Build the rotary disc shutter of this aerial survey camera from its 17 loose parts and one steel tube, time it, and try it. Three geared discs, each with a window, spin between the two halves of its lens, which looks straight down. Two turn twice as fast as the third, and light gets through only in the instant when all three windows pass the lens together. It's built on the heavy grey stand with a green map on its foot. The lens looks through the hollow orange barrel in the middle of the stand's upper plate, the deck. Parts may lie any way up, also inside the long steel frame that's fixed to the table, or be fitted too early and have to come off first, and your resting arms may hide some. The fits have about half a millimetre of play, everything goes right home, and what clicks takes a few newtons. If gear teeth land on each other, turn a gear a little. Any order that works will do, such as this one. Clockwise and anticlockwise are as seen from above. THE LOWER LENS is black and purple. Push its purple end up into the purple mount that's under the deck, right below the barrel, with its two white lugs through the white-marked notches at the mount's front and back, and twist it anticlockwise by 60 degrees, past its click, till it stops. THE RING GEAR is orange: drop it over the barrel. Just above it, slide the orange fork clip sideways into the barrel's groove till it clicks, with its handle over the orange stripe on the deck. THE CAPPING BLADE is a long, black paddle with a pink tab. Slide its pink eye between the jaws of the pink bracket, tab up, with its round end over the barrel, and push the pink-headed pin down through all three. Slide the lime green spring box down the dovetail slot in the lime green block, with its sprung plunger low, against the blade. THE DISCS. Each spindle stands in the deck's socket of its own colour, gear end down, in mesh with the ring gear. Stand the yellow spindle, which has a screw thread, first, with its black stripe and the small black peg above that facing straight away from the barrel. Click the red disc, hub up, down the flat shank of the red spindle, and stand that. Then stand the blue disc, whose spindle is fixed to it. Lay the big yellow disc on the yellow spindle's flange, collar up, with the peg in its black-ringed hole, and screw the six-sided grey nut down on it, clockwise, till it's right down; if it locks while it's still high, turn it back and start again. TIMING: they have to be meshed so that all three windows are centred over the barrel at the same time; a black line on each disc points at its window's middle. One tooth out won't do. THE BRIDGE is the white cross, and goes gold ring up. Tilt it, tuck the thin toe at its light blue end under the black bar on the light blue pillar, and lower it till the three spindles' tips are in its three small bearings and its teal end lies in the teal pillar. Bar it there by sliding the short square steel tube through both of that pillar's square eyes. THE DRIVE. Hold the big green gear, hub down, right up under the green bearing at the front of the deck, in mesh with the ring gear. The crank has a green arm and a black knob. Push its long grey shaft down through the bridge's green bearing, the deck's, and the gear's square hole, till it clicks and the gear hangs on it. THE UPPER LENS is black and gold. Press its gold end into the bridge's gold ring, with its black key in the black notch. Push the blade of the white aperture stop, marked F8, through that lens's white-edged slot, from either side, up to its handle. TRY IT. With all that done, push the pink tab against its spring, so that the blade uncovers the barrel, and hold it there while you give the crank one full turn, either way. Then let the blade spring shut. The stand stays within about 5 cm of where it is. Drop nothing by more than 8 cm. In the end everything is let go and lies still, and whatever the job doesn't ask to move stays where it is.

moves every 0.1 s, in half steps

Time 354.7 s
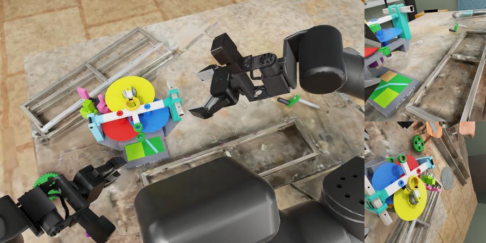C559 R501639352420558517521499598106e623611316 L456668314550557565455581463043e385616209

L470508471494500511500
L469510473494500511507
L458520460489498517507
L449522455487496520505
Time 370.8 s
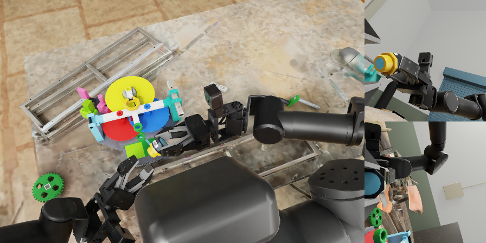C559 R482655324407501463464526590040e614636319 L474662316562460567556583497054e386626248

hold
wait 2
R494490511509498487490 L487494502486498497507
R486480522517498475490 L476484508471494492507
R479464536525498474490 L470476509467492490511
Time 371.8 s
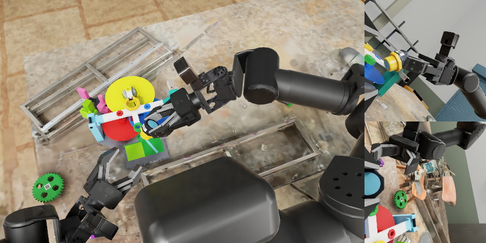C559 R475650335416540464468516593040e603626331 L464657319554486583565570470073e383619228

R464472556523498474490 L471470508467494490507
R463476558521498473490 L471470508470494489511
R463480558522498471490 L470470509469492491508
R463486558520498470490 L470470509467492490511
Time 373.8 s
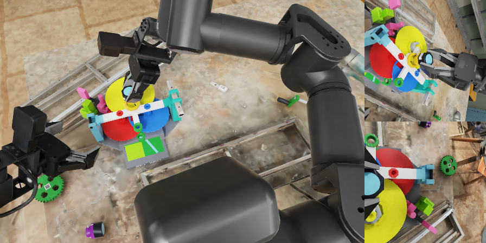C559 R460649360453587486469499595040e563603345 L442640325543555571585502447106e385611210

L487488504488498496500
L492492503492498498500
L499496502
L502498501
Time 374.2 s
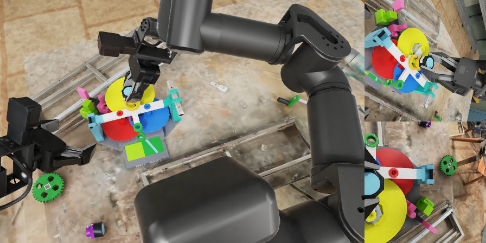C559 R460649360453587486469499595040e563603345 L440639325543558569585499448106e384609212

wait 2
R498504499
R498506499498502499490
R498510499
R499512497
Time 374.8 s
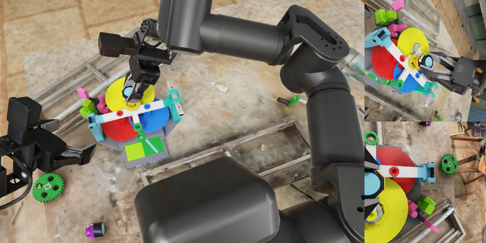C559 R460651360453587486471499596040e562604345 L440639325543558569585499448106e384609213

R500512496
R500512496
R498512495
R499512497
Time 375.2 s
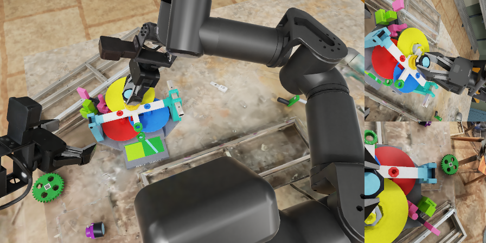C559 R460653360453587486470500596040e562605345 L440639325543558569585499448106e384609213

R501512498
R500514500
R500514500
R501516498
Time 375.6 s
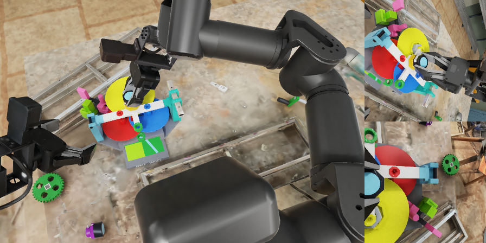C559 R460655360452587485470500595040e563606345 L440639325543558569585499448106e384609213

R501512498
R500506500
R500506500
R500506500
R502504501
R502504501
R500506500
R500504500
R502504501
R502504501
R502504501
R502504501
R500504500
R500504500500500500516
R502504501500500500516
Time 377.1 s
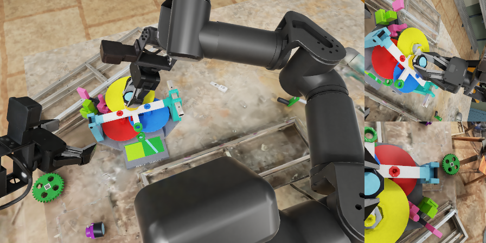C559 R460655360452587486470499595040e563607346 L440639325543558569585499448106e384609213

R503504499500500500513
R499496497
R499496497
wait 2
R510480503
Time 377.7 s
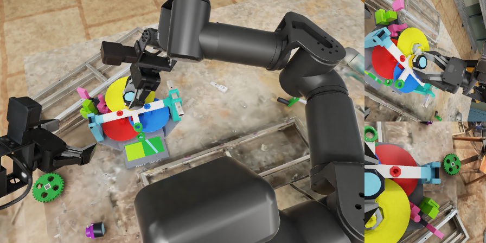C559 R460656360453587485470500595054e563607345 L440639325543558569585499448106e384609213

R521460507
R526448511
R526448511
R542458519500504500500
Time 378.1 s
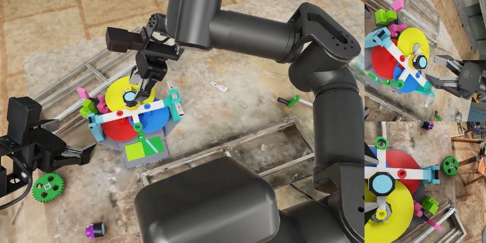C559 R466647362452587485470500595054e568602345 L440639325543558569585499448106e384609213

R556468527501508498500
R563472530501512498500
R538482518500506500500
R539498525500508500500
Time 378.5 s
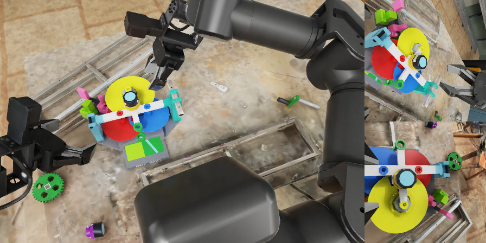C559 R476642367452587488476500597054e576600344 L440639325543558569585499448106e384609213

R550508535499514497500
R560512545499518497500
R537510528501510498500
R534520529501510498500
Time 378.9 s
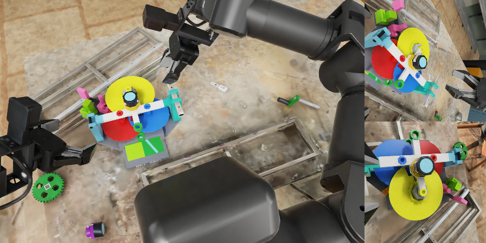C559 R485644374452587493485500599054e582601342 L440639325543558569585499448106e384609213

R541532535499514497500
R551538545499518497500
R534526529499512497500
R533530528499512497500
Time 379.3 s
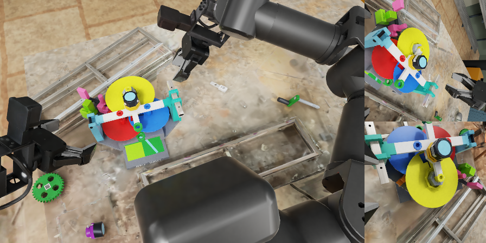C559 R493650381453588497495500600054e587603341 L440639325543558569585499448106e384609213

R537540537499514497500
R545548544499518497500
R529532526498512499500
R528534524498512499500
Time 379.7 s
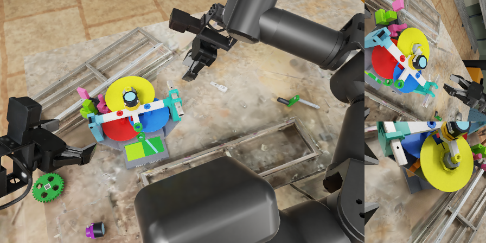C559 R500657388454589502505500600054e590607340 L440639325543558569585499448106e384609213

R534542534498514499500
R543552538499516497500
R529536526499512497500e509526496
R529536522498512499500e506528497
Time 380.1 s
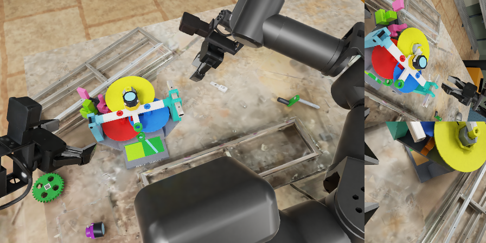C559 R506665394455589506514500599054e592611340 L440639325543558569585499448106e384609213

R533544528498514499500
R542556536499518497500
R526536523499512497500
R528536519498512499500
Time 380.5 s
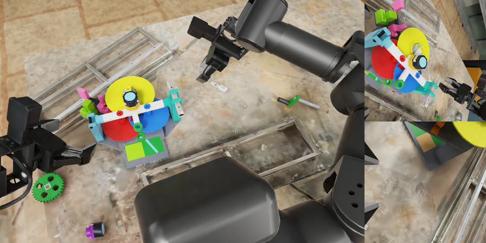C559 R513673400457590510524500597054e593615339 L440639325543558569585499448106e384609213

R535544527500516500500
R544558532499518497500
R528538519498512499500
R527536517498512499500
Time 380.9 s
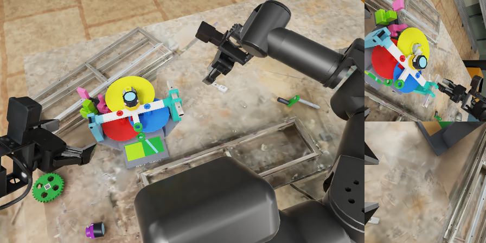C559 R519682405459590514534500594054e594619338 L440639325543558569585499448106e384609213

R536544526499516497500
R546556528497520496500
R529538517498514499500
R531536514498512499500
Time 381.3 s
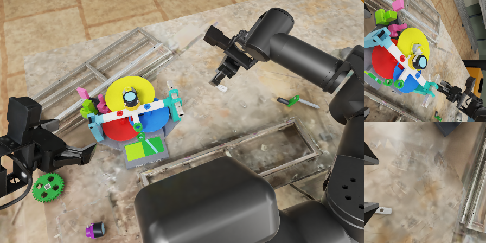C559 R527690410462591518544500590054e595622337 L440639325543558569585499448106e384609213

R539544520500516500500
R547552522499520497500
R534536513499514497500
R527528509498512499500
